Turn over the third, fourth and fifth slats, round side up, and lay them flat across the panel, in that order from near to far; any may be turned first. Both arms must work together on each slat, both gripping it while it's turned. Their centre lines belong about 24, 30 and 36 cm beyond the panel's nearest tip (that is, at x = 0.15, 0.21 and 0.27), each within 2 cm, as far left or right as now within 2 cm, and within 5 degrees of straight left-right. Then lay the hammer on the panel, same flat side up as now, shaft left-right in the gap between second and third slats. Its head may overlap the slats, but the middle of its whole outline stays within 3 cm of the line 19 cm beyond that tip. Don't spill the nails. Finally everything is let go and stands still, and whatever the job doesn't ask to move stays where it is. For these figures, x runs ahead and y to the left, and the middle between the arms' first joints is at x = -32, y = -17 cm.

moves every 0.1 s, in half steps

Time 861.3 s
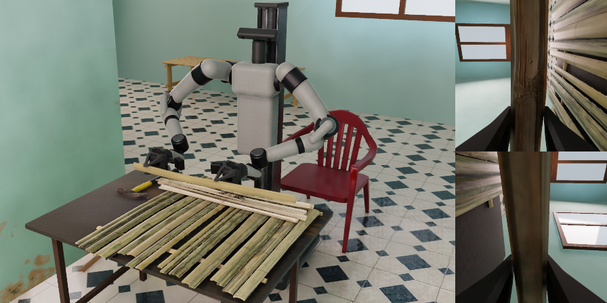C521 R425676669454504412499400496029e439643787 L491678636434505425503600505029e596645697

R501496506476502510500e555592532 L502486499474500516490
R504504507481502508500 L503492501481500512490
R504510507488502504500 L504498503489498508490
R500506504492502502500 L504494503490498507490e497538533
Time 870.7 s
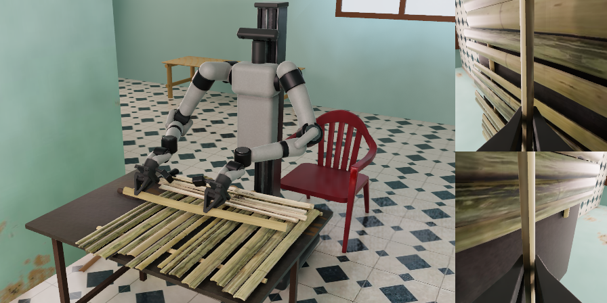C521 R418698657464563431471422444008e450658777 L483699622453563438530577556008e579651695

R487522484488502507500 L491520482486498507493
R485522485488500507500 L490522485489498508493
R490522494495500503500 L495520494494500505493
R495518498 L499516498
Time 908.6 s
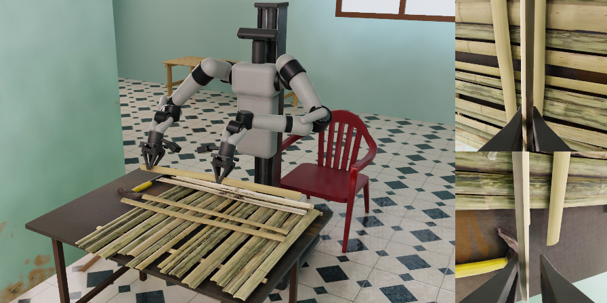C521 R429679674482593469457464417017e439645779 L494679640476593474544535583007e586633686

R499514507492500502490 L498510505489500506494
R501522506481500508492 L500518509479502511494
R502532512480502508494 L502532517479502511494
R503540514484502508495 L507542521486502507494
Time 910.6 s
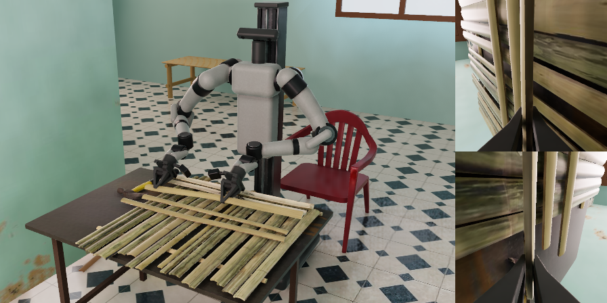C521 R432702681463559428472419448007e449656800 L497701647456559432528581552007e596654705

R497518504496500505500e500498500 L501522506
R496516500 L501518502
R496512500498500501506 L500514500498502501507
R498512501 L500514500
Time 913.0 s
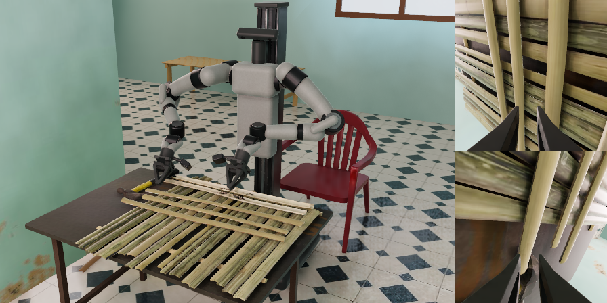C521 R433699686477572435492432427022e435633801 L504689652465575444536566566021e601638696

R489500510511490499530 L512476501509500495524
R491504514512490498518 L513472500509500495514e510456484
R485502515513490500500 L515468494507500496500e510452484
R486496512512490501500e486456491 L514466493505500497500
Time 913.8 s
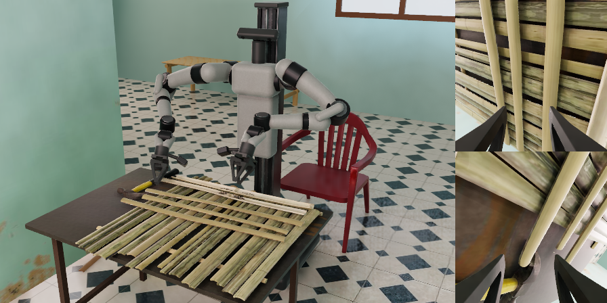C521 R432699689487580441508442419046e432623799 L510682651470583452539556573039e604628694

R481500512512490501500 L517494498508500494500e505462493
R483500511511490499500 L517492493504500495500
R486506516514486497500 L525498491509500495500
R478504518516486501500 L532500492512500493500
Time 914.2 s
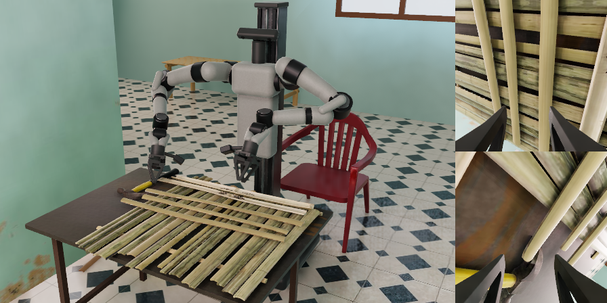C521 R429699691492584446519449416046e431620798 L514681650473586458541550576039e606622693

R480500513512490501500 L527500495508500494500e509462500
R484500513512488501500 L523500501509500495500e506458499
R483502516513486500500 L524492490506500495500
R480500513514486502500 L531492481506498495500
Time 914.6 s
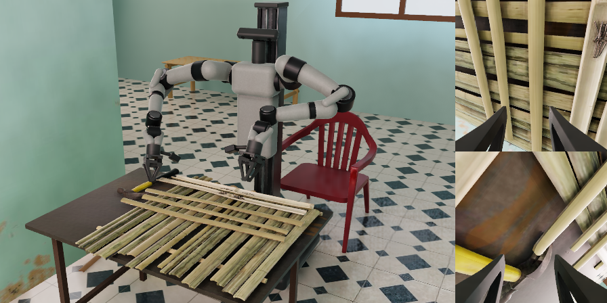C521 R425699694496589454531458415046e430618797 L519681650477591465543542580039e608614693

R481498508512488501500 L526496489508498494500
R486498507512486501500 L529500494510500493500e505462502
R482500509513484502500 L529498494511500494500e505458504
R480498508513482502500 L532494488508498494500
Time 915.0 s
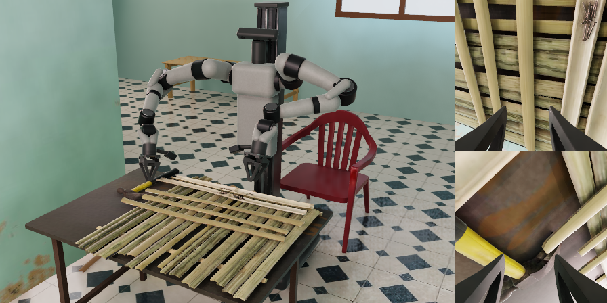C521 R424699695500592461539464415046e430618796 L524681650481594472545534583039e609608693

R480498506509486504500e499494485 L525494487506498495500
R483496507509488504500e499494485 L523496492509500495500
R489498508511486503500 L523498492509500495500
R486500507511486503500 L525498491508498494500e499470503
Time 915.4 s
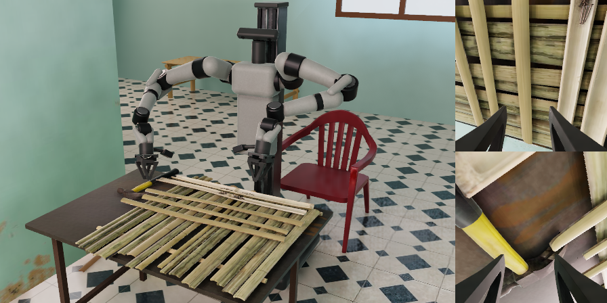C521 R421698697502595469551472418046e430618792 L529680648485596477545528585039e611604694

R485500506511486503500 L521498493508498494500e496470502
R486496503506490503500 L512494493
R488498502505490502500 L511494494505500497500
R489500506508490503500 L513500500510500497500
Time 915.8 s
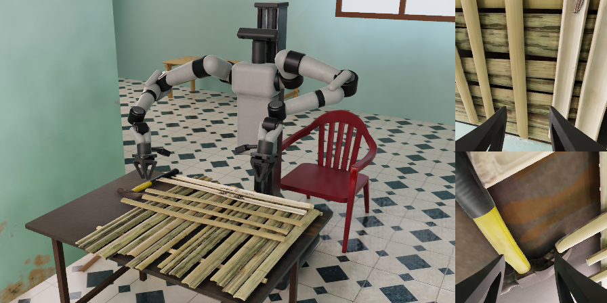C521 R420698698503596473557476422046e430619790 L531679647488597480546523586039e610601694

R487500505508490503500 L516498496507500496500
R490496503506490503500 L514496493505500497500
R488498504506492503500 L512498496505500497500
R490500503508492503500 L512498496505498497500
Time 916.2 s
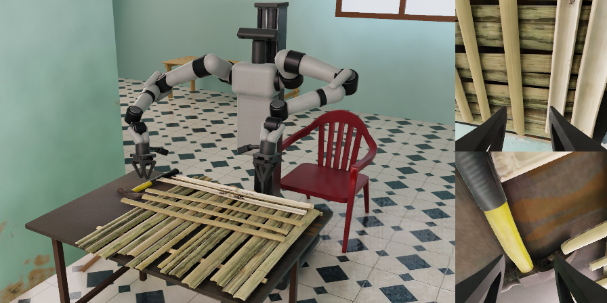C521 R418698699503598479564482425046e430620787 L534679647490598485546518587039e610599695

R492500502505494502500 L510498497e496484500
R494500501505492502500 L509498495505498497500e493484499
R493500504508490503500 L508496494507500496500
R488500504508490503500 L503494496507502496500
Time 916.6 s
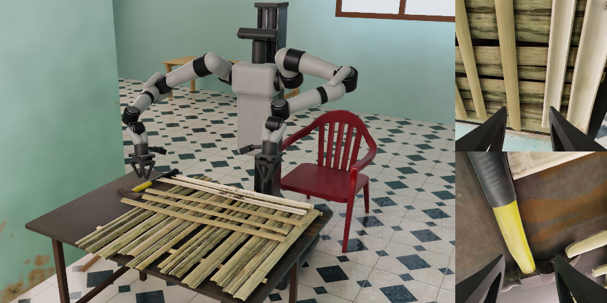C521 R417698699503599484569486429046e430621784 L537679646494599489546513588039e610597695

R492498502508488503500 L505498502507500496500
R493500504508488503500 L505496497507500496500
R494498501506492503500 L504498498505500497500
R495498503513484502500 L504496495509500495500
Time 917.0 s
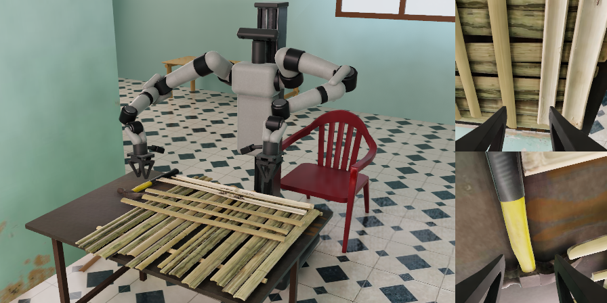C521 R416698700503599490575491435046e430622780 L538678646497600494546507588039e609597694

R492500506518474504500 L504494500514500493500
R496500500514480504500 L503494496511500494500
R504500495505492502500 L496496497
L495498498
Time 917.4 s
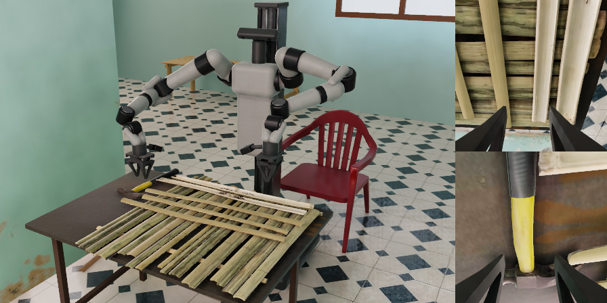C521 R416697699502600496582497443046e431622774 L539678646500600500546500589039e608597693

R497502506 L497500499
R498502505
R498502505
R498504505
R498504505
R498504505
R500504504
R500504504
R500502504
R500502504
R500502504
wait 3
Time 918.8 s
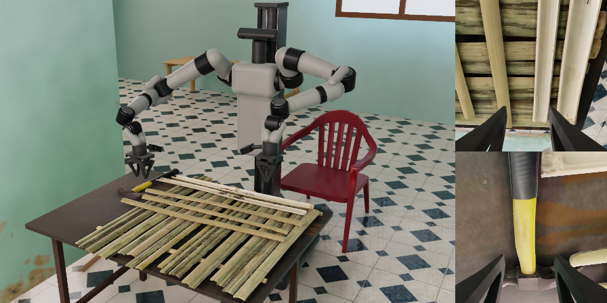C521 R415698700501600497582497443046e431623773 L539677646500600500546500589039e608597693

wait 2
R493526495502496499494
R485550490503492501494
R493558486500494500495
R514562493
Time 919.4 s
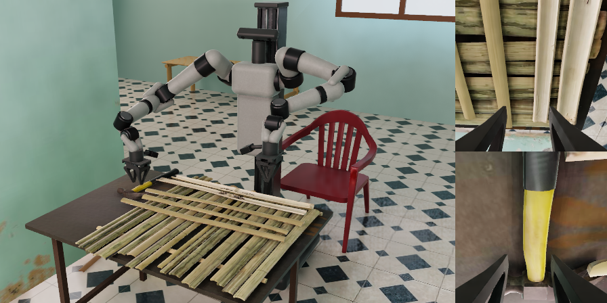C521 R412705699499600498584500446039e433629769 L539677646500600500546500589039e608597693

R511546499e509512486
R502528499e503494489
R496510497501500502489
R492504497499502503489
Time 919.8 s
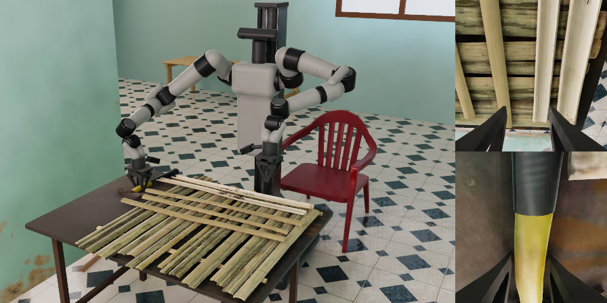C521 R414711700502600500584498446030e434630767 L539677646500600500546500589039e608597693

R498504496498500501467
R495500496499500503473
R494498497499500503474e496482493
R495498496499500503474e498480492
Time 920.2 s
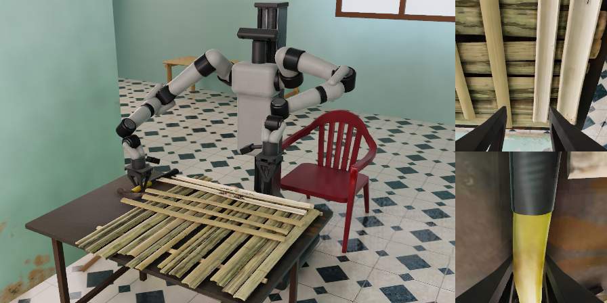C521 R414711699501600499584498446026e434629767 L539677646500600500546500589039e608597693

R476500497501502502474
R456496494
R454490495
R458482497499502507490
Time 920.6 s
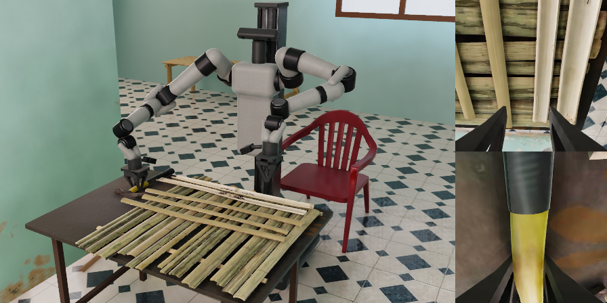C521 R410711699504600500585497447026e435628763 L539677646500600500546500589039e608597693

R468456499e490452494
R471430497e486430498
R482414487494502501490
R487412475491504500490
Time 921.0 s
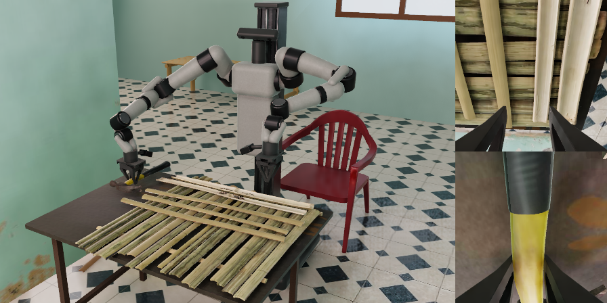C521 R406702701500600502584501446026e434620763 L539677646500600500546500589039e608597693

R497444481493502499490
R502474487
R504488491
R506490490
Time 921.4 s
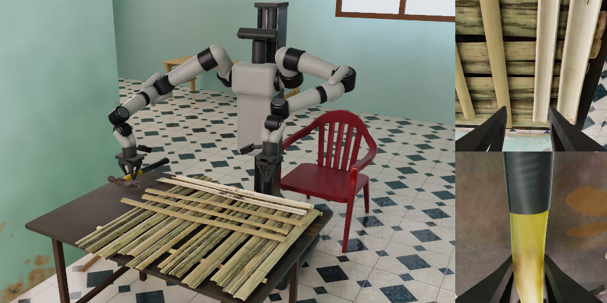C521 R405699701500600501584501446026e433617763 L539677646500600500546500589039e608597693

R505486488
R504486486
R504484486
R503484485
R503484485
R504486486
R504484486
R504484486
R504486486
R513484482495508498490
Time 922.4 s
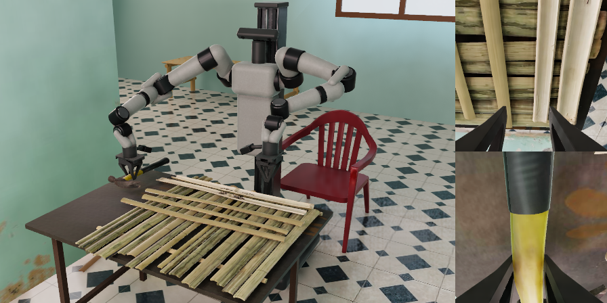C521 R405699701500600502584501446026e433617764 L539677646500600500546500589039e608597693

R519482481495516498490
R534474475495528498490
R539468471493536499490
R547464469493540499490
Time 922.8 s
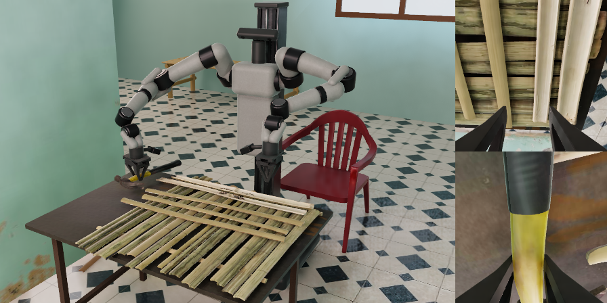C521 R413699699500600502572502431026e432612767 L539677646500600500546500589039e608597693

R549466468493540499490
R555472471495540498490
R558474472495538498490
R562476472495538498490
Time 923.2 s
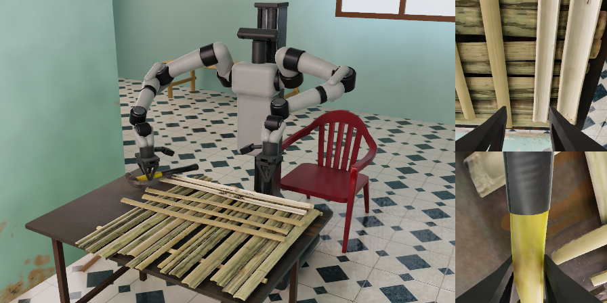C521 R423698696500600501554501416026e432607771 L539677646500600500546500589039e608597693

R565476468495540498490
R567480469496540497490
R570482470496538497490
R570484470496538497490
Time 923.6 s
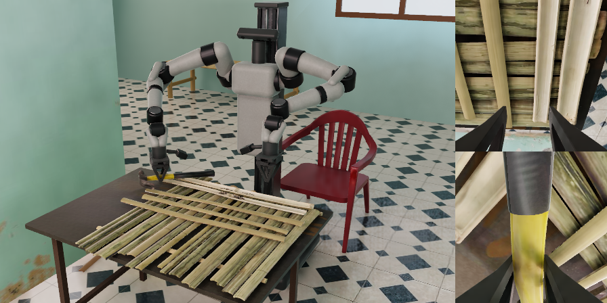C521 R436697692499600501525501403026e432607772 L539677646500600500546500589039e608597693

R574486468496538497490
R579488465495536496490
R582490466495536496490
R579494470498536496490
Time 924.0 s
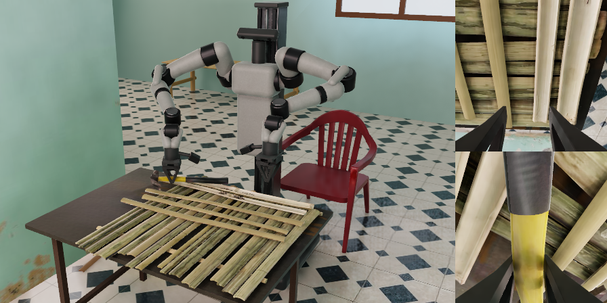C521 R447697688498600500501500400026e433609769 L539677646500600500546500589039e608597693

R578500472498536496490
R577504475497536495490
R576504476497536495490
R571506476497536495490e522528452
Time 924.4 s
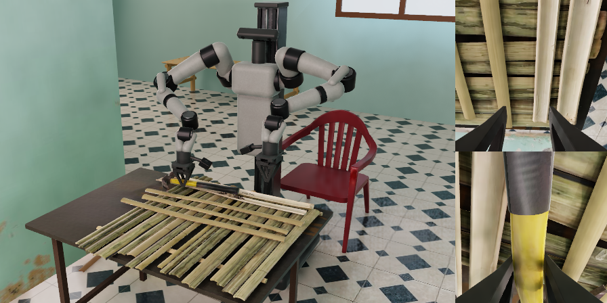C521 R461699685498600501471501404026e436616761 L539677646500600500546500589039e608597693

R568506475497536495490e526530450
R552504479498528496490
R537500480496522497490
R519504485498512496490
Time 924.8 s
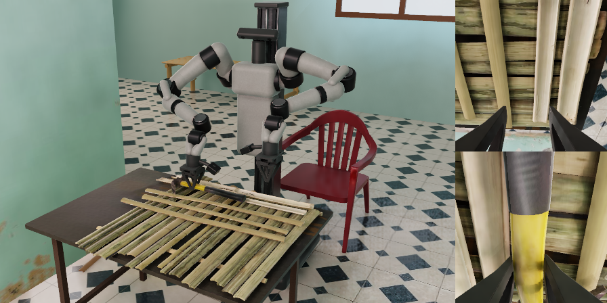C521 R469702683498600501455500411026e440621754 L539677646500600500546500589039e608597693

R510508488498506496490
R507506492
R506502490
R507500492
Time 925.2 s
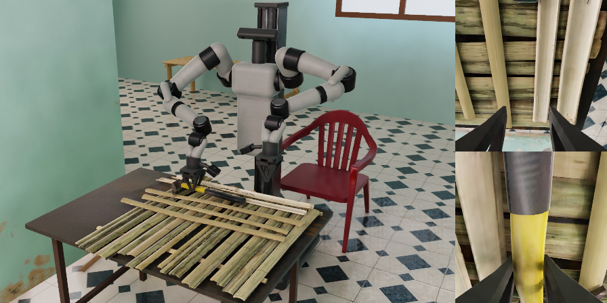C521 R469704682499600501453500412026e441623754 L539677646500600500546500589039e608597693

R507500492
R507498492499500498514
R505498493499500498506
R506496495498500496512
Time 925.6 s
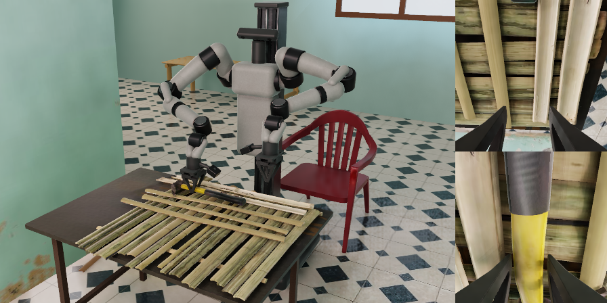C521 R469704681499600501453500412033e441623753 L539677646500600500546500589039e608597693

R505494497499500498505
R504480495499500498506
R506468499
R503440501
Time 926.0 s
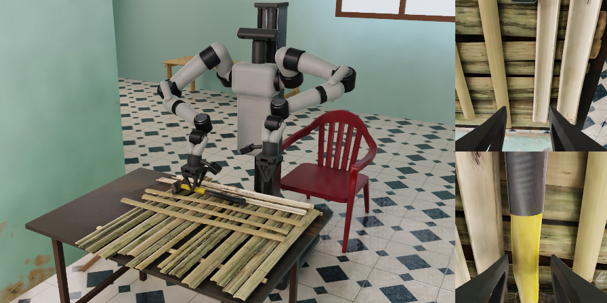C521 R470700680499600499454499411039e440620753 L539677646500600500546500589039e608597693

R497422506
R485408510
R478402514
R477420517
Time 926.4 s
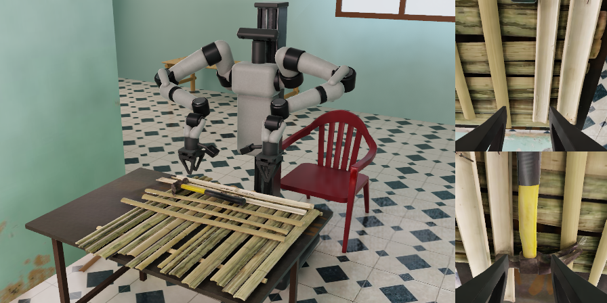C521 R467682682499600499454498411039e437610756 L539677646500600500546500589039e608597693

R478440514
R492470511
R502492508
R508500507
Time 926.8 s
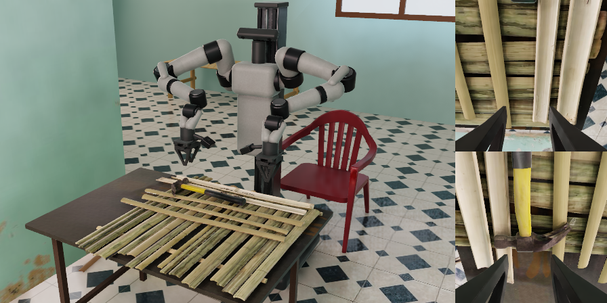C521 R464676682497600498453497412039e436605759 L539677646500600500546500589039e608597693

R508502507
R508502507
R508502507
R508502507
R508502507
R506500503
R504500503
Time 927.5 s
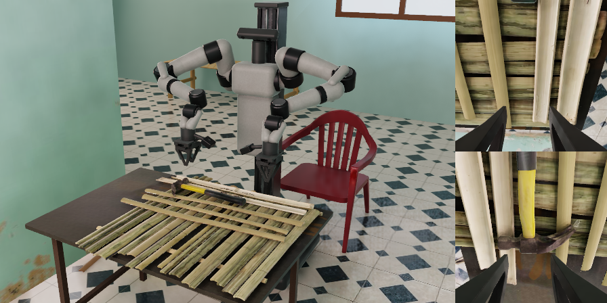C521 R465676683499600499453499412039e436605759 L539677646500600500546500589039e608597693

hold
hold
hold
hold
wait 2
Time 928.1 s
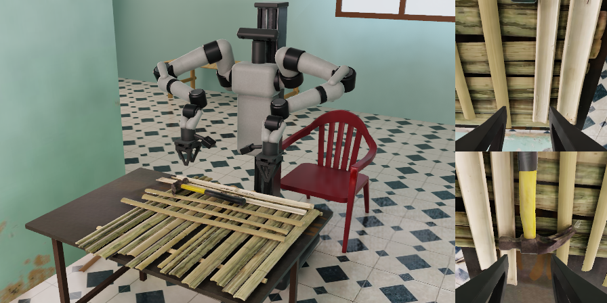C521 R465676683499600499453499412039e436605759 L539677646500600500546500589039e608597693

hold
hold
hold
hold
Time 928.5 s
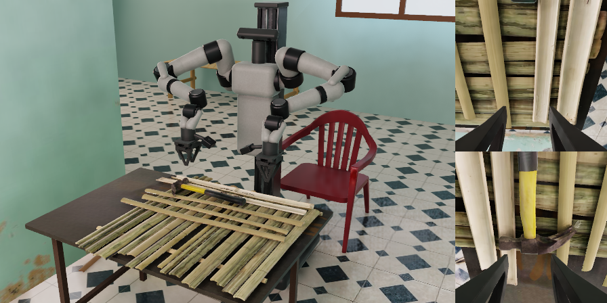C521 R465676683499600499453499412039e436605759 L539677646500600500546500589039e608597693

hold
hold
hold
hold
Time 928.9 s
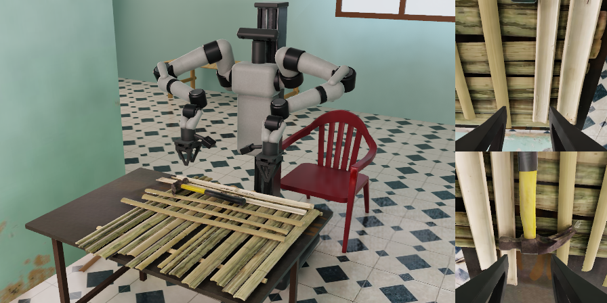C521 R465676683499600499453499412039e436605759 L539677646500600500546500589039e608597693

done
